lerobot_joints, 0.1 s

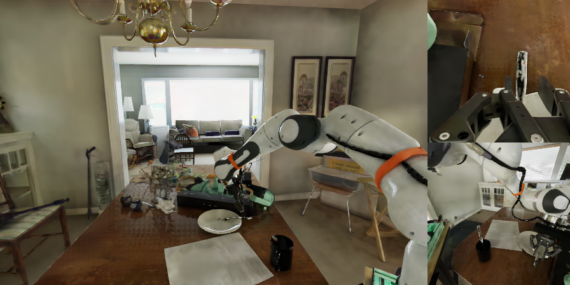R joints -31 60 13 -68 -29 111 -38, 610 -322 62, -33 -16 -93, -48 88 2, 37. Camera 127 535 605, 61 -77 -18, -79 -62 0
{"j1.pos": -31.1, "j2.pos": 60.3, "j3.pos": 13.3, "j4.pos": -67.5, "j5.pos": -29.0, "j6.pos": 110.7, "j7.pos": -38.4, "grip.pos": 41}

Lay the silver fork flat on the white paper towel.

{"j1.pos": -31.7, "j2.pos": 60.6, "j3.pos": 12.8, "j4.pos": -70.1, "j5.pos": -29.2, "j6.pos": 115.1, "j7.pos": -37.1, "grip.pos": 41}
